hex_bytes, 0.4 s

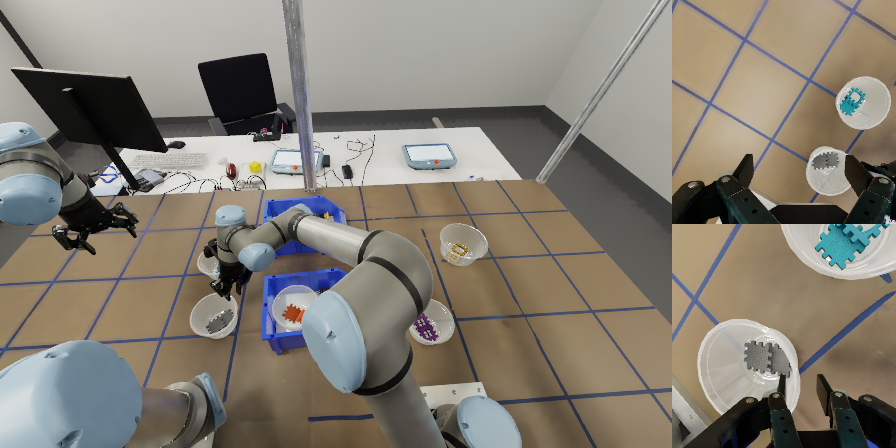R -335 804 431, -20 96 -22, 64 29 71, 35. L -568 552 438, -2 100 4, 82 0 58, 90. Camera 901, 0 74 68, 100 0 0

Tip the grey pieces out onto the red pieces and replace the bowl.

8087FF8BA8008008009EE800800800800800800000
